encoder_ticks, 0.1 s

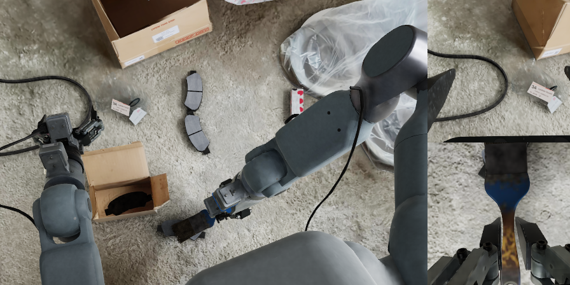R joints 3 62 -105 95 48 -22 0, 234 -36 55, -4 33 -94, 99 11 -1, 16. L joints 70 -74 -23 -101 -15 36 1, 539 201 225, 80 -15 -59, -17 -99 2, 101. Camera 108 32 1445, 20 -8 -98, -36 -93 0
2079,2755,852,3133,2597,1801,2045,16,2845,1206,1783,903,1878,2459,2058,101

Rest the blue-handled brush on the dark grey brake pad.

2064,2800,881,3110,2619,1780,2047,0,2845,1206,1783,903,1878,2459,2058,101
